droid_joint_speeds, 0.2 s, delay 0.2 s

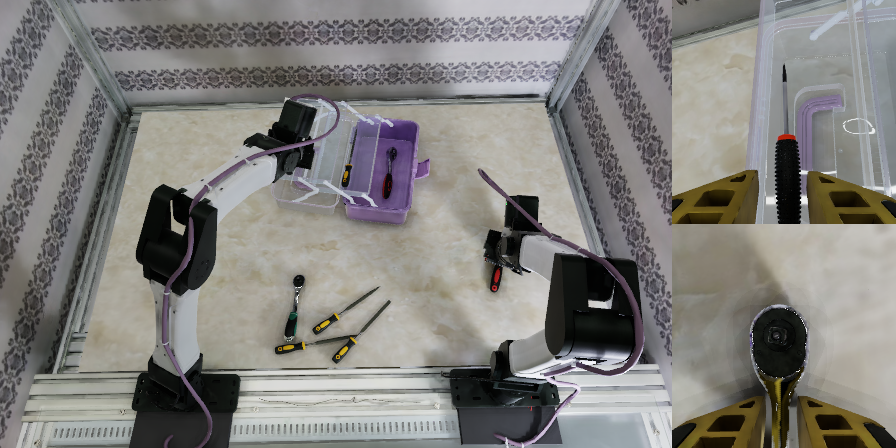R joints -6 84 32 -12 5 12, 289 -358 13, 40 -15 -90, -35 -94 0, 15. L joints -25 117 92 -24 -20 -7, 505 105 137, 71 2 -71, -16 -97 -18, 22. Camera -170 2 965, 49 1 -87, -1 -100 -2

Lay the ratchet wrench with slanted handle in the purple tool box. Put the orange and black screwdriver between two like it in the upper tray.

[-0.03, -0.13, 0.12, -0.24, -0.03, -0.02, 1.00, 0.01, -0.29, -0.19, -0.25, -0.03, -0.25, 0.77]
